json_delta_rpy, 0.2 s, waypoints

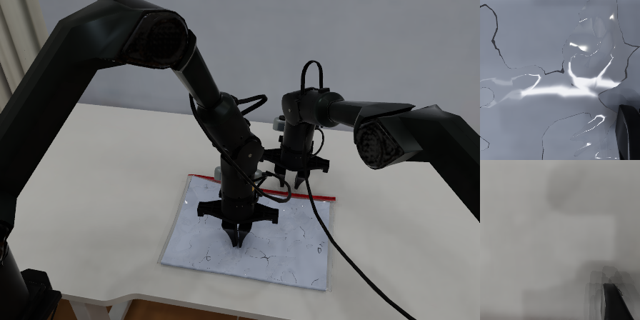R 478 -5 19, 18 7 -98, 3 -100 -7, 22. L 291 74 21, -2 0 -100, 6 -100 -1, 0. Camera -227 -35 635, 77 15 -62, 20 -98 0

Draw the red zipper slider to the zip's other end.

{"right": {"position": {"x": -8.0, "y": 2.9, "z": -13.0}, "rotation": {"roll": -0.6, "pitch": 1.1, "yaw": 1.6}, "grip": 0.24}, "left": {"position": {"x": -0.6, "y": 7.5, "z": -15.4}, "rotation": {"roll": 0.4, "pitch": 0.2, "yaw": -0.9}}}
